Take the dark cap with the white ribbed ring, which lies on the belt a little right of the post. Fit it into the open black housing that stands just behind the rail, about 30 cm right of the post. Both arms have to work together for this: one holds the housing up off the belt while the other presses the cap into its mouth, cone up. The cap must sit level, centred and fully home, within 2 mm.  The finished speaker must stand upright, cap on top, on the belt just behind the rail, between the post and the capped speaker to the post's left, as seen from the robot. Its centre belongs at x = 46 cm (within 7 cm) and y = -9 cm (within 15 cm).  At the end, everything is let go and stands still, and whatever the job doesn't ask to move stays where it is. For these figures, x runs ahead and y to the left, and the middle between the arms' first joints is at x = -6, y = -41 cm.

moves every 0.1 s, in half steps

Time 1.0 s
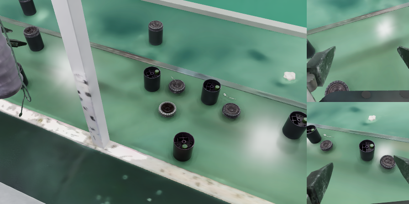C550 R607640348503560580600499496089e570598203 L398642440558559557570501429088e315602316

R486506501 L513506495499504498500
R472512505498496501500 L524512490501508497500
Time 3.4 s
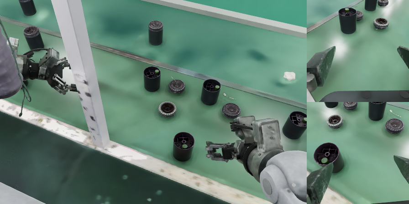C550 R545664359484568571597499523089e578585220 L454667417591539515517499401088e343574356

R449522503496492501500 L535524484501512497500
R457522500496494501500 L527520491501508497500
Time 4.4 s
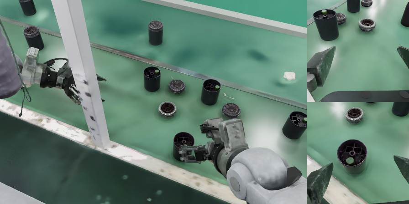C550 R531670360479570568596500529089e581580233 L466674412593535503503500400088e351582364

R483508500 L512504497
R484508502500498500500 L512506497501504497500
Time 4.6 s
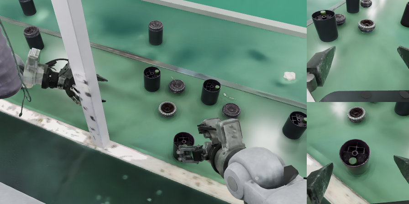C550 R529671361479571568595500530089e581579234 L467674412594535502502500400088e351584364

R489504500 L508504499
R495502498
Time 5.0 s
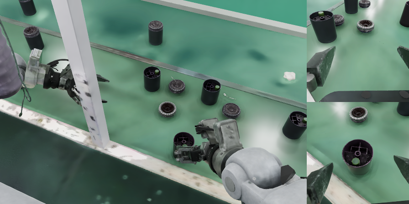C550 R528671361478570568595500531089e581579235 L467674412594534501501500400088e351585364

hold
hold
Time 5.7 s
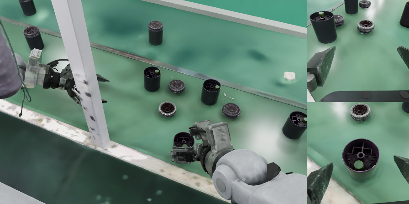C550 R525679365479570568595500530089e582579246 L467674412594534501501500400088e351586364

R485548532
R487538533
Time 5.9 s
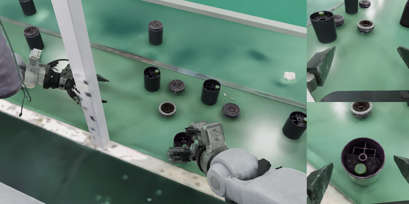C550 R524683368478570568595500530089e582579253 L467674412594534501501500400088e351586364

R494520522500498500460
R499508507500498500460
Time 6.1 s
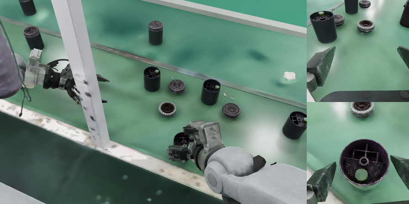C550 R523685369478571567595500531071e582579256 L467674412594534501501500400088e351586364

R501500504500500500468
R499498503500500500486
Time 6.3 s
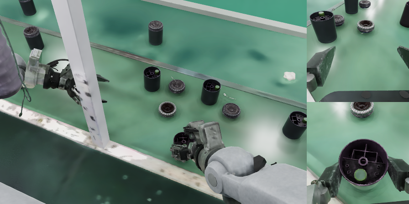C550 R523685369478571567595500531061e582579256 L467674412594534501501500400088e351586364

R499498503500500500488
R501498502500500500488
R501498502500500500488
R501476502
R501456502
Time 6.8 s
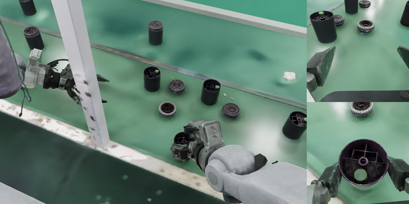C550 R523683369478571567595500531061e582579255 L467674412594534501501500400088e351586364

R480436525
R460434544
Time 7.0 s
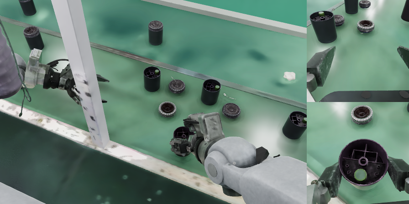C550 R522678371479571567595501530061e581577256 L467674412594534501501500400088e351586364

R443454557
R441480556
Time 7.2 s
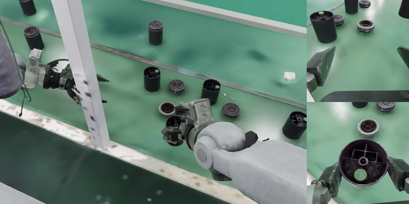C550 R516674377478571567595500530061e580575262 L467674412594534501501500400088e351586364

R447498551
R449500550
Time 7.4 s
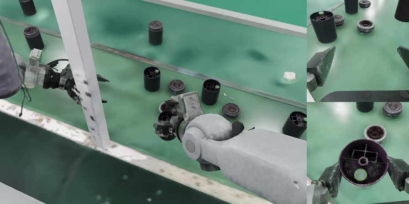C550 R511674382478571567595500531061e578575270 L467674412594534501501500400088e351586364

R449498555
R448498553
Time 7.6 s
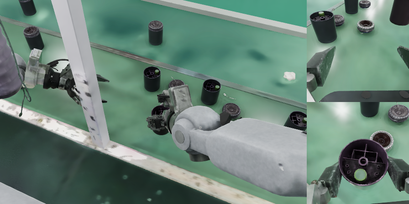C550 R506674387478571567595500531061e576575277 L467674412594534501501500400088e351586364

R448498553
R446498554
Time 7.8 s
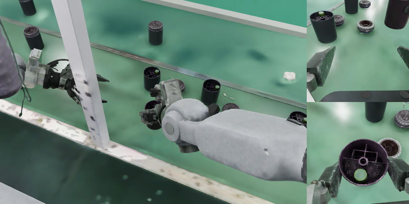C550 R501674392478571567595500531061e573576284 L467674412594534501501500400088e351586364

R448498553
R449498555
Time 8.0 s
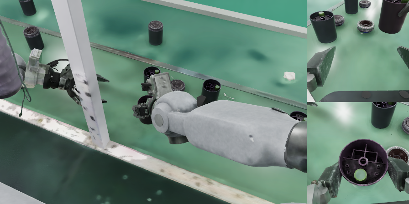C550 R496674397478571567595500531061e570577290 L467674412594534501501500400088e351586364

R449498555
R448498553
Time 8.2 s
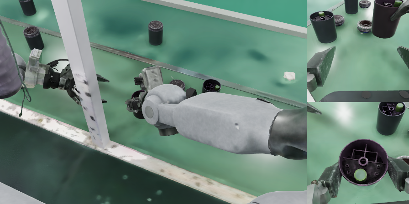C550 R491673403478571567595500531061e566577296 L467674412594534501501500400088e351586364

R454498546
R464500540
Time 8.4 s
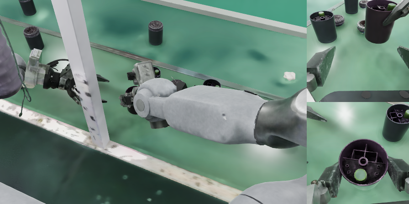C550 R486673407478571567595500531061e563578301 L467674412594534501501500400088e351586364

R472498533
R478500526
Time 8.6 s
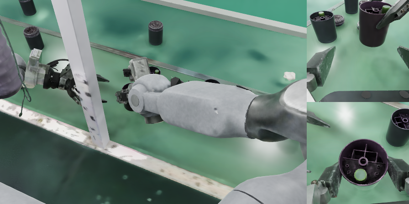C550 R484673410478571567595500531061e561579304 L467674412594534501501500400088e351586364

R480500521
R488500513
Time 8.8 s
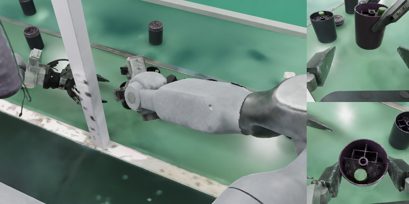C550 R482673412478571567595500531061e559579306 L467674412594534501501500400088e351586364

R489498511
R491500510
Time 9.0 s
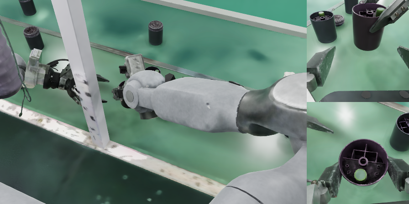C550 R481673413478571567595500531061e558579307 L467674412594534501501500400088e351586364

R487500512
R489500511
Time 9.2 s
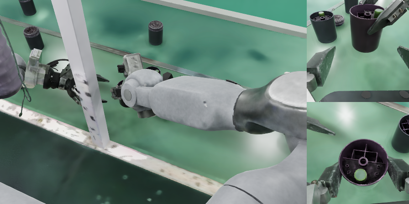C550 R480673414478571567595500531061e558580308 L467674412594534501501500400088e351586364

R490498513
R493500509
